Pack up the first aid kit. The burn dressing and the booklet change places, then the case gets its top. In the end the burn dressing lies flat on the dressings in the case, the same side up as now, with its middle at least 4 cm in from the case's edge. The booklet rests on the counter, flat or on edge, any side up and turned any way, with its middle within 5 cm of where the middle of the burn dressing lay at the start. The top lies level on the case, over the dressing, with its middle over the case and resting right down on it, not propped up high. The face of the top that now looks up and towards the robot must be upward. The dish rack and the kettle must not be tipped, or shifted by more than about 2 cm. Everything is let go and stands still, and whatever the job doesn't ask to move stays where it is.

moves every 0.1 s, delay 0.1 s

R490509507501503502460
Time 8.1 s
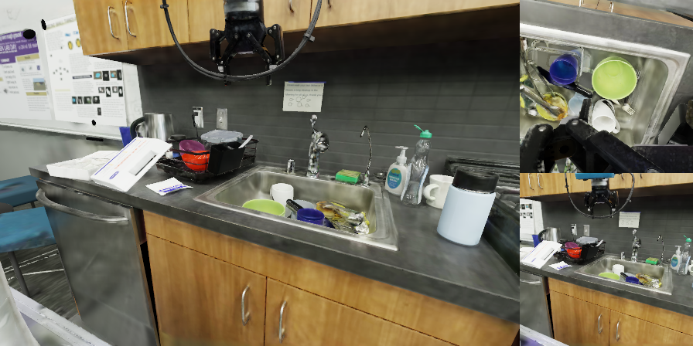C518 R494497376505599516404500528088e416430271

R479518514501506505460
R474523518502506506460
R477521517502506505460
R478519516502506505460
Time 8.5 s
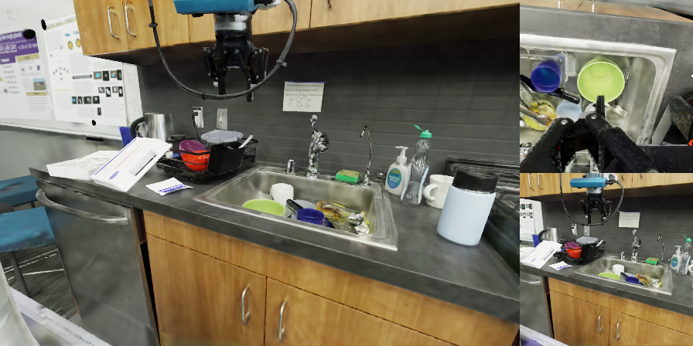C518 R486504381499598518407493535060e416430272

R476520517502506506460
R476521518502507506460
R477521516502507506465
R476520516502506505474
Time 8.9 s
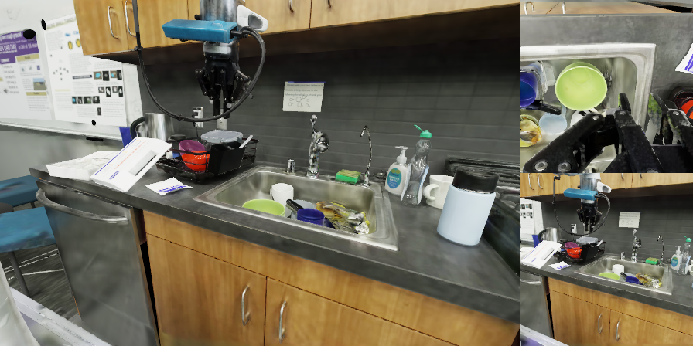C518 R476513387492598520412484544021e417430274

R477520517502506505485
R477520517502506505495
R476521517502506506500
R476520517502507506500
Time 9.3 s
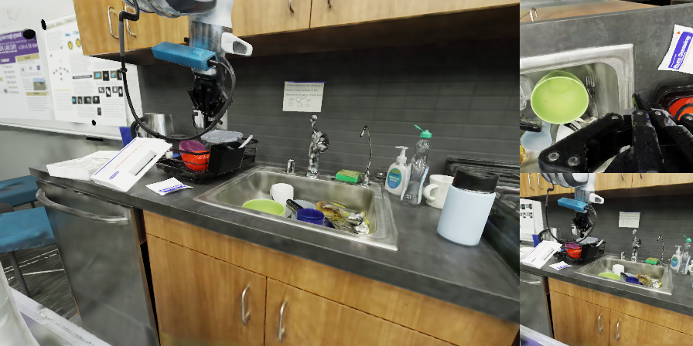C518 R466521394487596524417476551000e418429277

R476520517502507506500
R476520517501506505500
R477521517502506505500
R477521518502507505500
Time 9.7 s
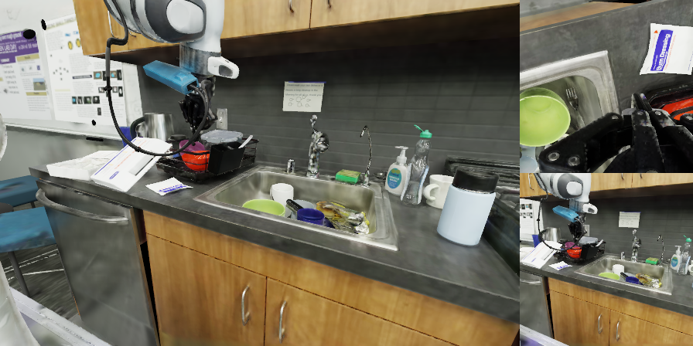C518 R456530400481594527425468558000e419428281

R476521517502506506500
R476520517502506506500
R477519517502507506500
R479519515502506505500
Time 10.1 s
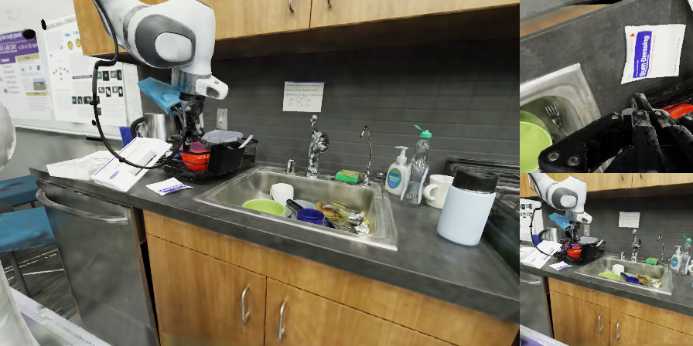C518 R446538407476592531434461564000e421428287

R486512510501503503500
R490509508501503502500
R490508508501503502500
R488510509501503502500
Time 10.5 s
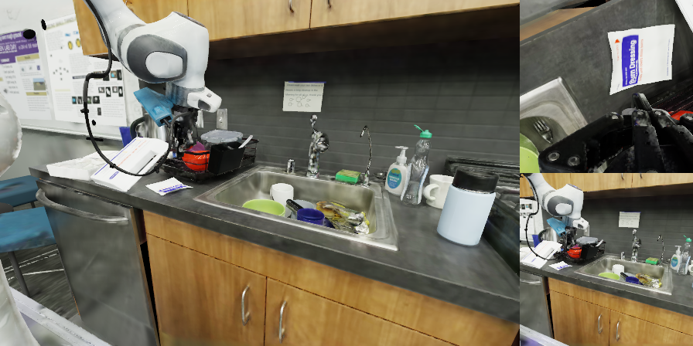C518 R440543411473590534440457567000e422428292

R491510507501503502500
R494506505501502502500
R494504504
R495505504501501501500
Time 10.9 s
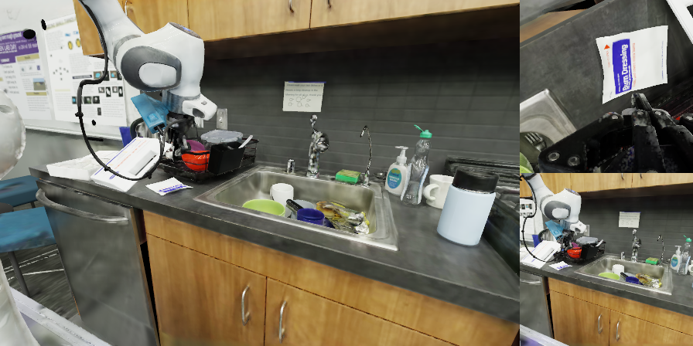C518 R437546413472589535443455569000e422428296

R495504505501502501500
R495505505501502501500
R495505504
R497503502
